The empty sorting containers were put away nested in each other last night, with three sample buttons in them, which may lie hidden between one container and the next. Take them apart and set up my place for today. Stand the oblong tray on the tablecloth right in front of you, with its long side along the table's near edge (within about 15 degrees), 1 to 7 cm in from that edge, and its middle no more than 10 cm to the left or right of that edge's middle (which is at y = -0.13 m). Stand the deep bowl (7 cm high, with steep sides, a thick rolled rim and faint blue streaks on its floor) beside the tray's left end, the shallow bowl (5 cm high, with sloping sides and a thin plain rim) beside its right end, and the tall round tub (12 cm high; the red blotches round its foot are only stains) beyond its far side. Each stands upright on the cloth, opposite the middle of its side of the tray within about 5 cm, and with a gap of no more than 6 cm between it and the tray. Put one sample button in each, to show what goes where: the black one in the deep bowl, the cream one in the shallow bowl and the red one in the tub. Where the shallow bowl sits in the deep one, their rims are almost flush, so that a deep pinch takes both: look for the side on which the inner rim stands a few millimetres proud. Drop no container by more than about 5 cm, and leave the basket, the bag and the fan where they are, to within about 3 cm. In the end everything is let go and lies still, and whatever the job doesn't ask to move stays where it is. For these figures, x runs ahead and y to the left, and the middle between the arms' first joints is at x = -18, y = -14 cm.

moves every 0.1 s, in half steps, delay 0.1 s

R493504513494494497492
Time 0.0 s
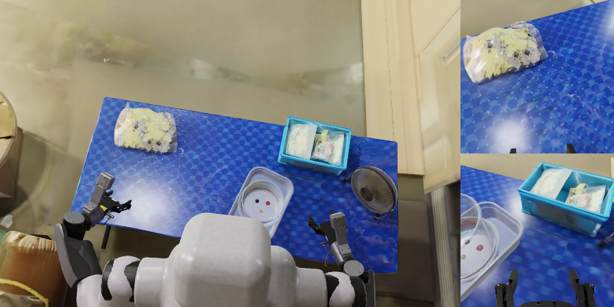C572 R585849307481559579598503522071e577763194 L404847323526582551588502453071e423772218

R484510526485488495492
R471510553477476492485
R461514570469470489490
R455510591464462485485
R450512600462458484490
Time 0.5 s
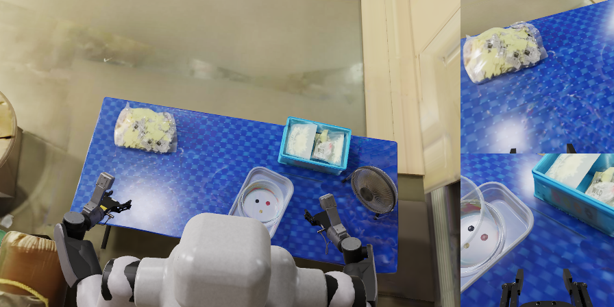C572 R578855315473577558593504537053e586768206 L404847323526582551588502453071e423772218

R455512609462458484485
R455514609460458484490
R462514602466462483486
R467516594470468485491
R474522561483482492495
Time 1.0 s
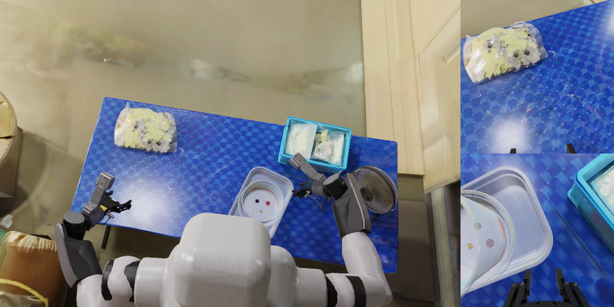C572 R566862335471594515575513565032e597774247 L404847323526582551588502453071e423772218

R482524540498494498500
R493520511
R496508500
hold
hold
